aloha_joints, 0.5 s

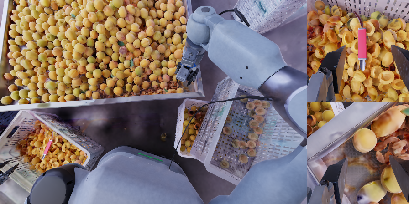R joints -126 -81 80 72 43 36 -81, 458 -42 473, -29 -6 -95, 16 98 -11, 49. L joints 156 -76 -102 -82 -40 -6 72, -152 638 402, 54 0 -84, 1 -100 0, 50. Camera 209 29 1146, 17 5 -98, 29 -96 0
[2.729, -1.321, -1.777, -1.425, -0.700, -0.105, 1.261, 0.49, -2.203, -1.413, 1.393, 1.248, 0.749, 0.631, -1.422, 0.49]

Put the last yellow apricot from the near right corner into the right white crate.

[2.729, -1.321, -1.777, -1.425, -0.700, -0.105, 1.261, 0.50, -2.270, -1.391, 1.386, 1.309, 0.655, 0.594, -1.333, 0.49]
